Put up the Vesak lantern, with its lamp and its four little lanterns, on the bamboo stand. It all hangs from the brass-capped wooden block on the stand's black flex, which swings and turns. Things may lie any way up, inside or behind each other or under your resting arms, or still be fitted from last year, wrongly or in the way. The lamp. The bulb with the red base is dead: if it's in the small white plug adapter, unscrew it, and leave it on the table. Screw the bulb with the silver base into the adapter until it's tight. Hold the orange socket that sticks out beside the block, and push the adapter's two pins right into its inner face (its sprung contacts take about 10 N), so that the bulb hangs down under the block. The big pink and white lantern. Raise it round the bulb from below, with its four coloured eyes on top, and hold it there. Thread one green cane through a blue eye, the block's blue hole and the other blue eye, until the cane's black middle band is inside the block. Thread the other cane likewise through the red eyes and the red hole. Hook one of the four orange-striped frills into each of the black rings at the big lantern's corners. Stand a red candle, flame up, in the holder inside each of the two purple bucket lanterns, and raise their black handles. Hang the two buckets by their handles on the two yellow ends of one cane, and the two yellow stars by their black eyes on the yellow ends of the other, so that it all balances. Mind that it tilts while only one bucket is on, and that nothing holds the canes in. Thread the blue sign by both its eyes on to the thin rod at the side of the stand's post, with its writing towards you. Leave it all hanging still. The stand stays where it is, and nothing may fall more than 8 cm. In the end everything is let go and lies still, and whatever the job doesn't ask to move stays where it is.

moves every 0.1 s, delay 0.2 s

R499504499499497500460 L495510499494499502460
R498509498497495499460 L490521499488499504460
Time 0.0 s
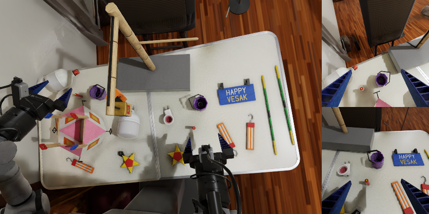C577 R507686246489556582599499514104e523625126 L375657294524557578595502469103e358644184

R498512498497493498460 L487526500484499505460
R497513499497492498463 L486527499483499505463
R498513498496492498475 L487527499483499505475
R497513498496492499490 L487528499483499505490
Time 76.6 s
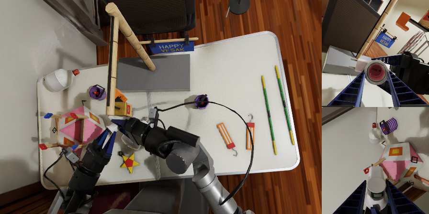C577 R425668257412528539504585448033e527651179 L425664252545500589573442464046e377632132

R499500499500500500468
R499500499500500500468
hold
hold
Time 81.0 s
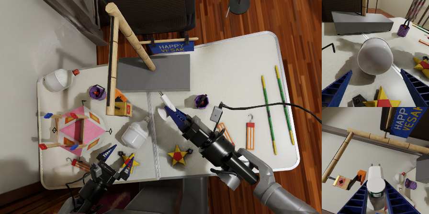C577 R479649271431479569505594534033e566619189 L422706229550534580586480454102e376630131

R511502503504497500490
R509501502504497500490
R507501502503498500490
R506502501502499500490
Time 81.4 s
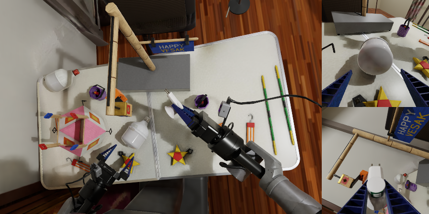C577 R484649273428474564503591540033e565618192 L422706229550534580586480454102e376630131

R506502501502498500490
R505502501502498500490
R505501501503499500490
R504501500
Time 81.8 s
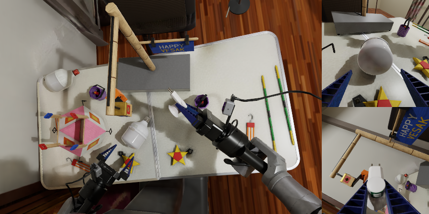C577 R487648273427471562502590544033e565619193 L422706229550534580586480454102e376630131

R502502500
hold
R500502499
hold
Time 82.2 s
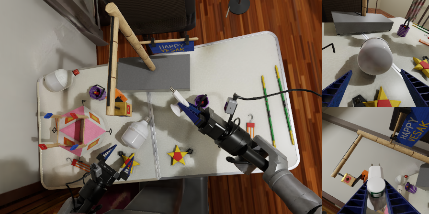C577 R487649274427470561502589545033e564619194 L422706229551534579586480454102e376630131

hold
R499501499
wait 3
L504504509
L508507517500501500500
L511506519
L511506517
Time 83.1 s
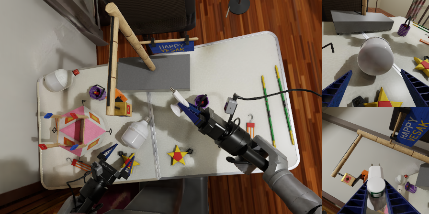C577 R487649274427470561501589545033e564619194 L423708232551534579586480453102e376632133

L510506515
L508504513
L506503510
L504501506
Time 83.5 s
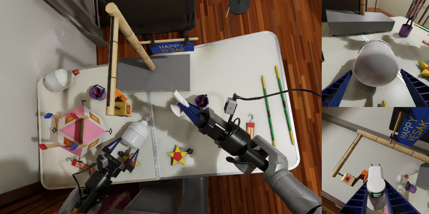C577 R487649274427470561501589545033e564619194 L427710238551534579586480453102e376636137

L504501505
L504502505
L504502506
L503502505
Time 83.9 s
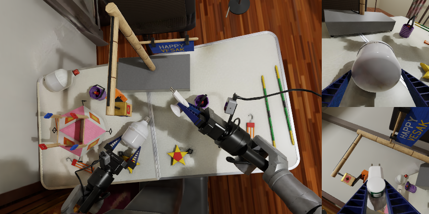C577 R487649274427470561501589545033e564619194 L428711240551534579586480453102e377638139

L504501505
L504501505
L503500504
L501500502501500500460
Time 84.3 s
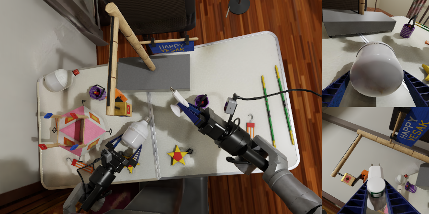C577 R487649274427470561501589545033e564619194 L429712242551534579586480453102e377640141

L501500501501500500460
L500499501500500500460e496500502
L499499502500500500460e495500502
L500499501500500500460
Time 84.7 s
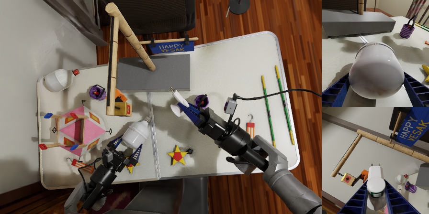C577 R487649274427470561501589545033e564619194 L430712242551534579586480453094e377640141

hold
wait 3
L500485500
L500471500
L508460501503503496490
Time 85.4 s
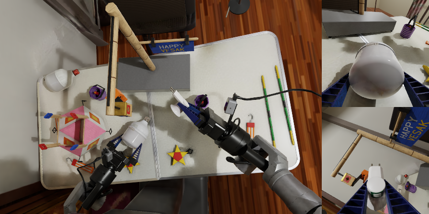C577 R487649274427470561501589545033e564619194 L429709242551534579586480453094e374638141

L515457503505506492490
L520459505507509489490
L523462507509511487490
L524463507509511486490
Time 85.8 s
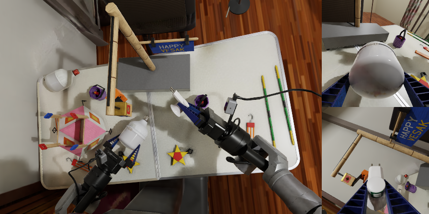C577 R487649274427470561501589545033e564619194 L434694243559525577580475446094e368636142

L523465506508511487490
L523465506508511487490e489509525
L523465507509511487490
L523466506509512487490
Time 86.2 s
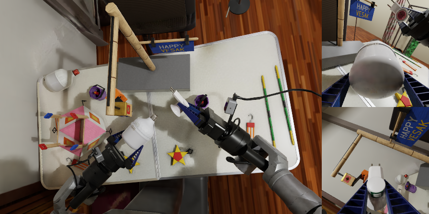C577 R487649274427470561501589545033e564619194 L444679245573502568565467431094e365639149

L523466506508512486490
L521468506508510488490
L519471506507508489490
L511484503487509483490
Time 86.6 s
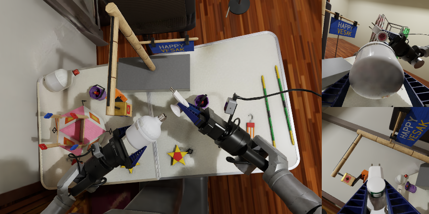C577 R487649274427470561501589545032e564619194 L453666247582481554546466418094e363643160

L504495501468512477490
L500502499462513476490
L500501500463512476490
L501500499463512476490
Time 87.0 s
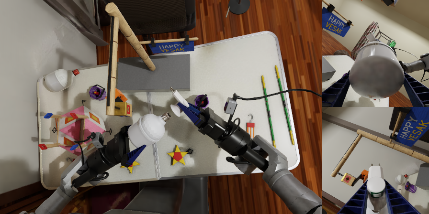C577 R487649274427470561501589545032e564619194 L456661248582475551519428434094e361645168

L501500499463513475490e487495524
L501500499463513475490e488495524
L501501499462513476490
L501500499462513476490
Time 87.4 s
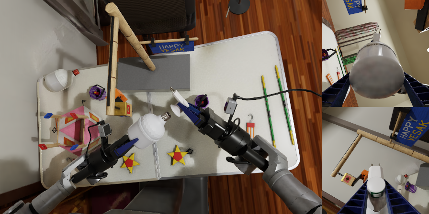C577 R487649274427470561501589545032e564619194 L456662248582474551479403484094e357643176

L500500499463513476490
L500500499463512476490
L500500499463512476490
L501500499463512476490
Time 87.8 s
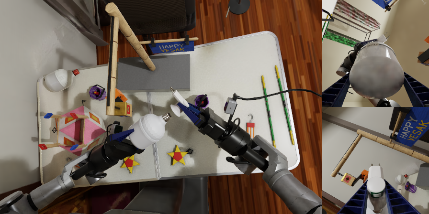C577 R487649274427470561501589545032e564619194 L456662248582475551450425543094e355642183

L500500500463512476490
L500500500479507486490
L500500500495502497490
hold
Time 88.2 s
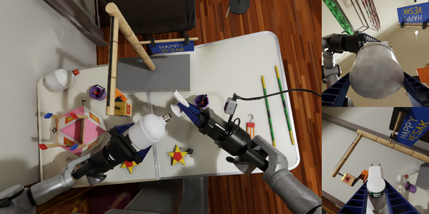C577 R487649274427470561501589545032e564619194 L456662248582475551443470577094e354641187

hold
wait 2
L504498504501499498490
L508498507502498496490
L509498507502498496490
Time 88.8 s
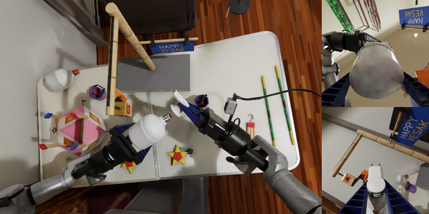C577 R487649274427470561501589545032e564619194 L456662248582474551443471577094e355642188

L507498507502499497490
L506497506
L506497505
L504499503
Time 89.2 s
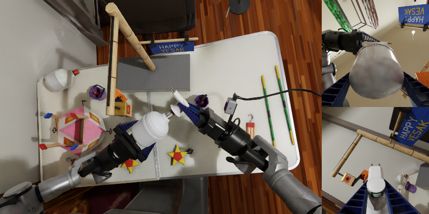C577 R487649274427470561501589545032e564619194 L460661251580469551441472576094e359644189

L503498504
L504498505
L504497504
L504497504
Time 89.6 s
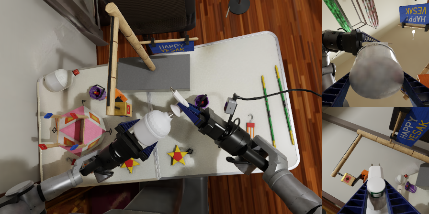C577 R487649274427470561501589545032e564619194 L461661252580470551441472576094e360645190

L505497504
L505498504
L502499502
hold
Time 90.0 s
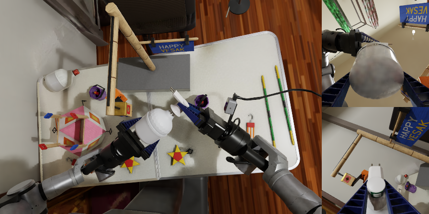C577 R487649274427470561502589545032e564619194 L463660253580469552441472576094e361645191

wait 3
L501499501
L501499501
hold
hold
L505498503
L506497504
L504498503507497504490
L503498502513495509490
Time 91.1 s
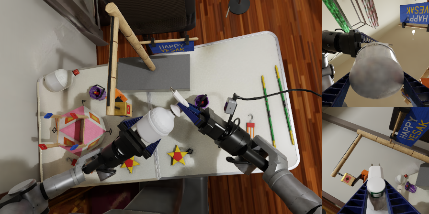C577 R487649274427470562502589545032e564619194 L464659254580469552441472575094e362646191

R498501498 L502498501515494510490
R498501497 L501498501515494510490
R497501497 L501499500515495509490
R497501497 L501498500515495509490
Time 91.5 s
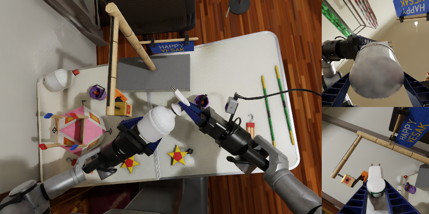C577 R488649274427470562502589545032e564619194 L465659254580469552440449562094e362646190

R498501497 L501499500515494510490
R498501497 L502498500515494510490
R498501498 L502498501515495510490
R498501498 L502498501515495509490
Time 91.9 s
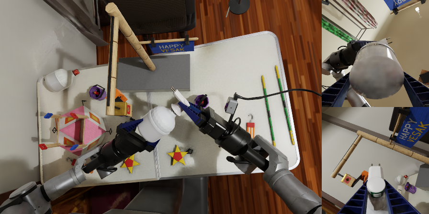C577 R488649274427470562502589545032e564619194 L465659254580469551445428543094e363647188

R498501498 L502498501515494509490
R498501498 L502498500515494510490
R498501498 L501498500515495510490
R498501498 L501498500515495509490
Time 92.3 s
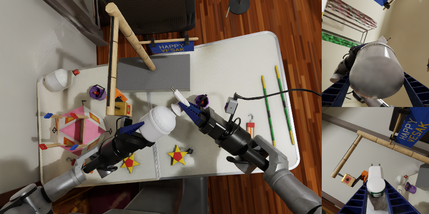C577 R488649274427470562502589545032e564619194 L466659254581469551455413520094e364647187

R498501498 L502498501516494509490
R498501498 L502498500515494510490
R498501498 L502498500515494510490
R498501497 L502497501515495510490
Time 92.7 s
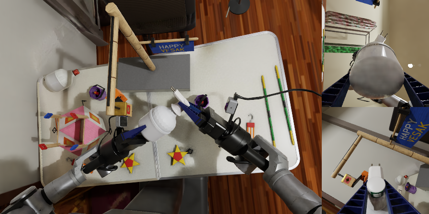C577 R488649274427470562502589545032e564619194 L466659255581470550467406496094e364648185

R498501497 L503497501515495509490
R498501497 L502497500516495509490
R497501497 L502498500516494509490
R497501497 L501498500515494510490
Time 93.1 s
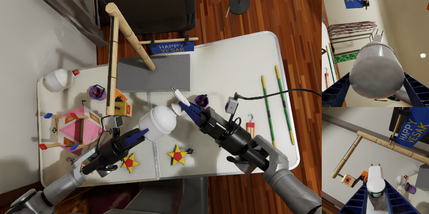C577 R488648274427470562502589545032e564619194 L466659255582470549482406472094e365648182

R497501497 L502497500515494510490
R497501497 L502497500516495509490
R498501497 L502497500515495509490
R497502497 L501497499515494509490
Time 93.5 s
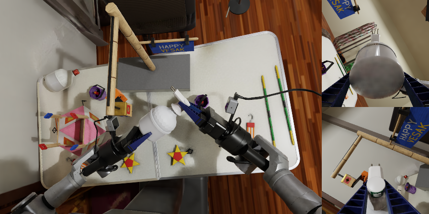C577 R488648274427470562502589545032e564619194 L466659255582470549499413450094e366648179

R498502497 L501497499516494510490
R498502498 L502497500516495510490e501500498
R498502498 L502497501515495509490e501500498
R498502498 L500500500500500500490
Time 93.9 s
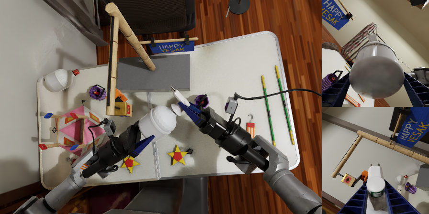C577 R488648274427470562502589545033e564619194 L466659255582471550516429432094e367649177

R498502497 L500500500500500500490
R498501498 L500500499503499502490
R498501498
R499501498
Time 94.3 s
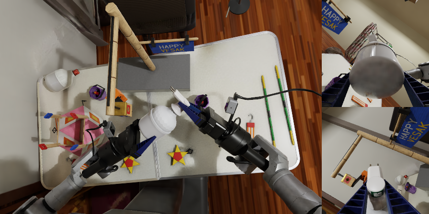C577 R488649274427470561502589545032e564619194 L466660255582472550520433429094e366649177

R499501498
R499501498
R499501498 L500499500502499501490
R499501498 L500499500505499503490
R499501498 L500499500506498504490
R499501498 L500500500500500500490
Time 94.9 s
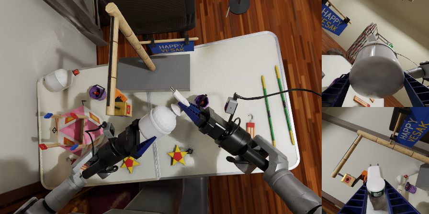C577 R488648274427470561502589545033e564619194 L466659255582472550522436426094e367649176

L500500500500500500490
hold
L499499500
hold
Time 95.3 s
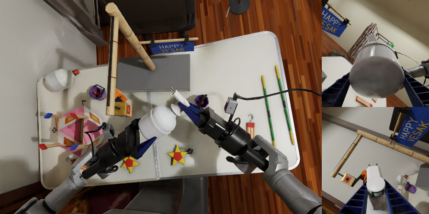C577 R487649274427470561502589545032e564619194 L466660255582472550523437426094e367649176

hold
L500500500500500500514
L500500500500500500509
L500500500500500500508
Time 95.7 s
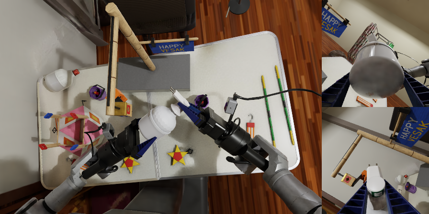C577 R487649274427470561502589545032e564619194 L466659255582472550523437426094e367649176

R501499502
R501499502
R501499502
R501499502
R501499502
R501499502
R501499502
R501499501
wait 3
L488504492
L476508485
L468510482500499502460
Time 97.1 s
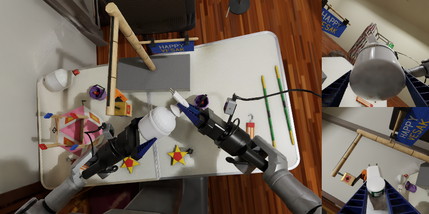C577 R487649273427470561501589545032e564619194 L464659254582471549523437425102e365648174

L467508483500498504460
L476504488500498503463
L485491500500496509482
L490478509500494515493
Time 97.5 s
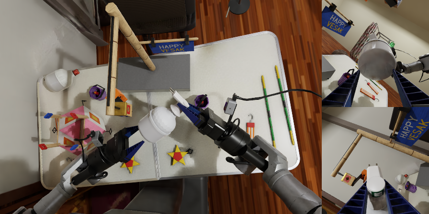C577 R487649273427470561501589545032e564619194 L452663248582477552529439426056e357642168

L491470511502494517500
L493471511503495518500
L492473513503497518500
L493474513503499518500
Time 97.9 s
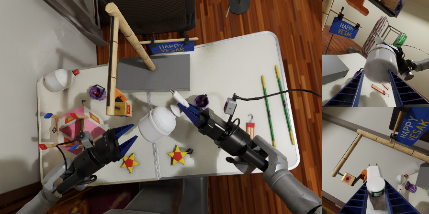C577 R487649273427470561501589545032e564619194 L448655253581494558548449428052e348634168

L493477514505501518500
L494479513506503518500
L493484514507504518500
L493486514507506518500
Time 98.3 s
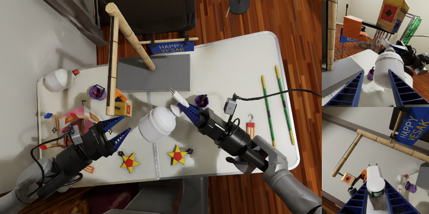C577 R487649273427470561501589545032e564619194 L444646260580514558560471425052e336618182

L492491514508507517500
L492492514509508516500e492460531
L491496514509508515500
L491497515510509514500
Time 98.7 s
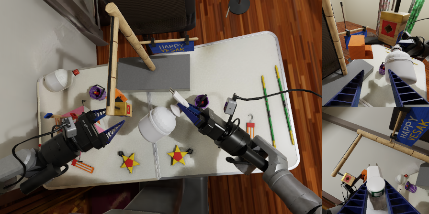C577 R487649273427470561501589545032e564619194 L441642265581525554557492418052e331604195

L491500514511510513500
L490500514511510513500
L490501513512510511500
L491501512513511510500
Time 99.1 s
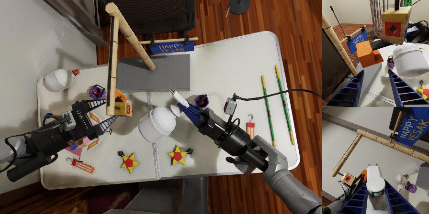C577 R487649273427470561501589545032e564619194 L438641271582532547544515412052e330592203

R490497497503496495490 L491503511513511509500
R480494494506492490490 L491502511513511508500
R473490491508490488490 L491502509514511507500
R472490490509490488490 L492502507514511506500
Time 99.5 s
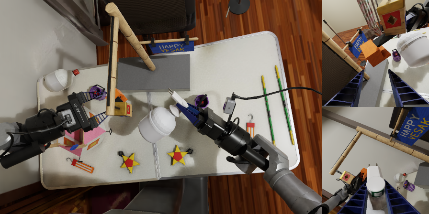C577 R482648272420475555507586550032e565616196 L435642276586534538523541412052e331588206

R474491490510491488490 L493501507514510504500
R477492490511492488490 L494500506515510503500
R479493490511492488490 L494500504515510503500
R480493490511493488490 L494499504516510502500
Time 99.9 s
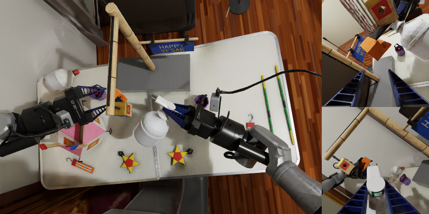C577 R474645269411483543515577561032e567611200 L433642278589532532509558419052e332591207

R482494491512493488490 L495498502516510501500
R484494491513493488490 L495498501516509500500
R486494493513495488490 L495497500516508499500
R486494493513495489490 L496496500516508499500
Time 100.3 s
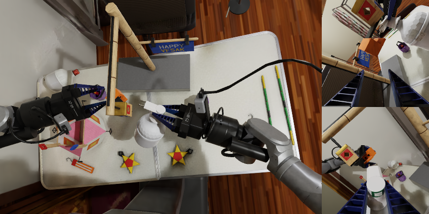C577 R467643266406493532521562575032e568605203 L431640279593526526496576436052e332597206

R487494494514495489490 L497495498517507498500
R489494496514495489490 L497494497517507497500
R490493496514496490490 L497495496516507496500
R491493496515496490490 L497494497517506496500
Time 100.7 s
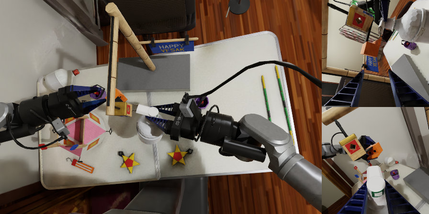C577 R463641265404504526525543587032e569599204 L430638278596517520493590458052e334604205

R492492497515497490490 L497493496517505495500
R492490499516497490490 L498492495517505495500
R492490499516497491490 L498493494517504495500
R493490500516497491490 L498493494517504494500
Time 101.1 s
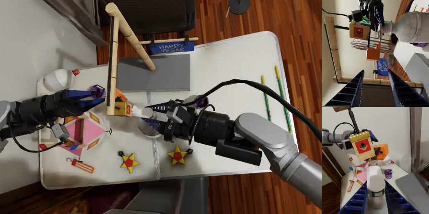C577 R460639264404514524527519595032e570594205 L429635276599506514497598483052e336612204

R496494500509498495490 L498496497510502497500
R498497499 L499499500
hold
hold
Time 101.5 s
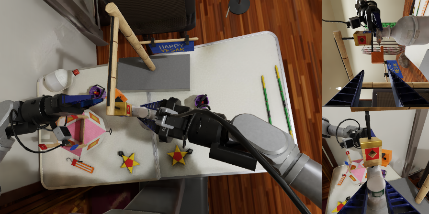C577 R459636264405518524525504597032e570591206 L429632274599499511502600498052e338617204

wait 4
L509501501499501499500
L519502503
L524502503
L522501502500501498500
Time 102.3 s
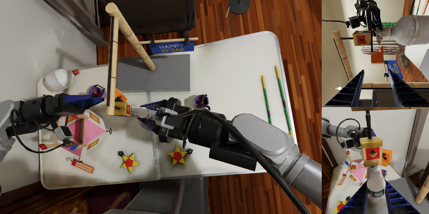C577 R459637264405518524525504597032e570591206 L432633275599499511502600498052e339618205

L519500501
L516500501
L515499501
L516499500
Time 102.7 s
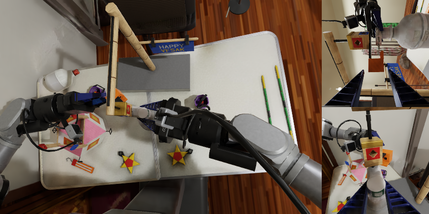C577 R458637264405518524525504597032e570591206 L439633276599497511503600498052e342620208

L510500499499500500460
L505500499499500500460
L501501499499501500461
L501500499500501500470
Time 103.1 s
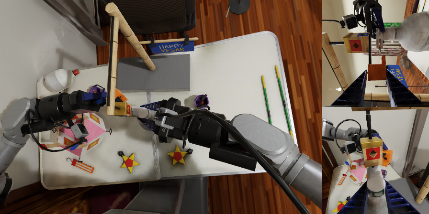C577 R458637264405518524525504597032e570591206 L443633276599497511503600498030e343621209

L501500499500500500470
L501500499500500500470
L499500497500495500490
L497500495499490500490
